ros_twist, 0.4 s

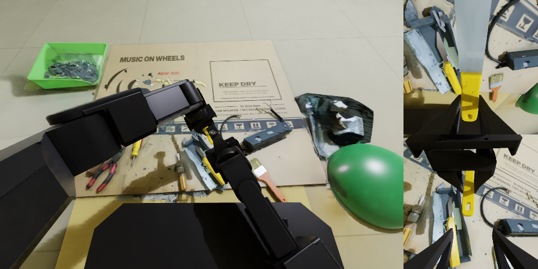R 485 -32 215, 71 14 -69, 41 -88 25, 51. L 567 5 179, -10 -33 -94, 41 -87 26, 21. Base. Camera 218 25 757, 50 0 -86, 0 -100 -1

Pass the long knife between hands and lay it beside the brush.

right_twist: {linear: {x: -0.001, y: 0.001, z: -0.002}, angular: {x: 0.00, y: 0.00, z: 0.00}}
right_gripper: {position: 0.052}
left_twist: {linear: {x: -0.002, y: -0.005, z: 0.001}, angular: {x: 0.00, y: 0.00, z: -0.01}}
left_gripper: {position: 0.010}
cmd_vel: {linear: {x: 0.000, y: 0.000}, angular: {z: 0.000}}
